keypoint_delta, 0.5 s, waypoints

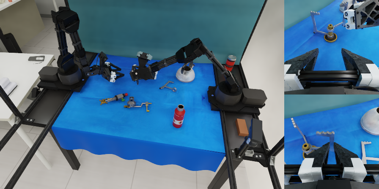R 40 703 931, 42 43 80, 88 1 -47, 9. L -136 708 923, 87 30 38, 40 0 -92, 55. Camera 792, -1 70 71, 100 1 0

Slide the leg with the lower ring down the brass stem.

R500518500508500496492500504 L500499499501501501500501500
